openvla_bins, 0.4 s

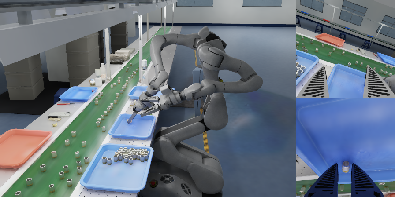R -123 149 1913, -54 72 45, -31 33 -89, 40. L -34 54 1655, -93 28 25, 2 -62 79, 118. Camera 819, 0 -94 -34

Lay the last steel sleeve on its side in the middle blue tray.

134 85 109 128 128 128 90 128 128 128 128 128 128 252
